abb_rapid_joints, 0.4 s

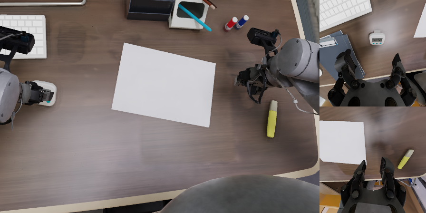R joints -55 -39 48 -111 -37 54 88, 365 -236 112, 12 6 -99, -19 -98 -8, 42. L joints 82 -31 -76 -116 33 13 -73, 361 329 134, 28 -8 -96, -27 -96 0, 107. Camera 155 186 850, 20 -23 -95, -9 -97 21
T_ROB_R: MoveAbsJ [-54.7,-39.5,48.3,-111.0,-37.2,54.5,87.6], vmax, fine, tool0;
T_ROB_R: g_MoveTo 41.8;
T_ROB_L: MoveAbsJ [82.2,-31.3,-75.7,-116.0,33.2,12.9,-73.0], vmax, fine, tool0;
T_ROB_L: g_MoveTo 106.9;

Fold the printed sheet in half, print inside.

T_ROB_R: MoveAbsJ [-51.4,-46.4,41.4,-102.4,-38.0,57.3,87.7], vmax, fine, tool0;
T_ROB_R: g_MoveTo 33.3;
T_ROB_L: MoveAbsJ [72.5,-36.1,-64.6,-110.5,36.3,15.7,-76.7], vmax, fine, tool0;
T_ROB_L: g_MoveTo 102.2;
